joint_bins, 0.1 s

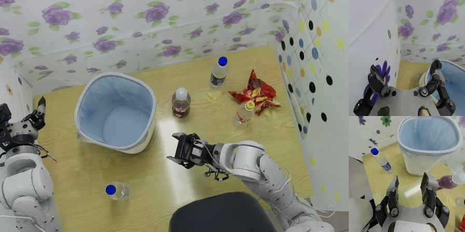R joints -77 -69 70 -134 -49 -19 67, 357 1 294, 45 79 -42, 87 -50 1, 63. L joints 58 -61 -99 -119 63 10 -71, 549 375 460, 96 7 -28, 8 -100 1, 120. Camera 197 38 1279, 25 -7 -97, -26 -96 0

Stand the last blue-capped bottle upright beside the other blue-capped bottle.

129 133 135 130 135 128 127 134 128 128 128 128 128 128 128 255
